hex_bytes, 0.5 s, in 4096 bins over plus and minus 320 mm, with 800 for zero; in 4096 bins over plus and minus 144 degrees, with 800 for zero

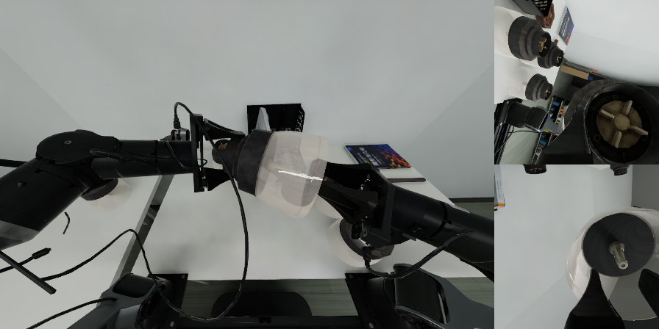R 120 191 143, -84 0 54, -54 -14 -83, 45. L -30 186 201, 92 26 30, 16 -93 32, 74. Camera 539, -2 73 68, 100 3 0

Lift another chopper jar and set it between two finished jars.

7FF801800800800803B3E7938269008247918186BC
